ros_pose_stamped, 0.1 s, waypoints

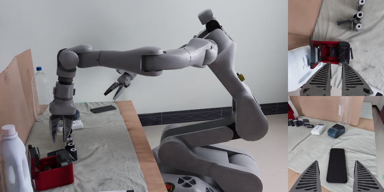R 578 -378 80, 57 54 -62, 67 -74 -3, 108. L 586 472 202, 15 10 -98, -82 -54 -18, 35. Base. Camera 74 1651 840, 13 -93 -34, -99 -14 0
right_pose: {position: {x: 0.5782, y: -0.3783, z: 0.0796}, orientation: {x: -0.841, y: -0.320, z: -0.402, w: 0.169}}
right_gripper: {position: 0.1084}
left_pose: {position: {x: 0.5859, y: 0.4721, z: 0.2019}, orientation: {x: -0.877, y: 0.472, z: -0.041, w: 0.080}}
left_gripper: {position: 0.0350}
base: {forward: 0.0000, left: 0.0000, turn_left: 0.000}

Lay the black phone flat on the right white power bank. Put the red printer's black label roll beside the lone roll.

right_pose: {position: {x: 0.5785, y: -0.3785, z: 0.0803}, orientation: {x: -0.845, y: -0.314, z: -0.400, w: 0.166}}
right_gripper: {position: 0.1097}
left_pose: {position: {x: 0.5858, y: 0.4730, z: 0.2012}, orientation: {x: -0.877, y: 0.472, z: -0.038, w: 0.078}}
left_gripper: {position: 0.0344}
base: {forward: -0.0008, left: 0.0105, turn_left: -0.023}
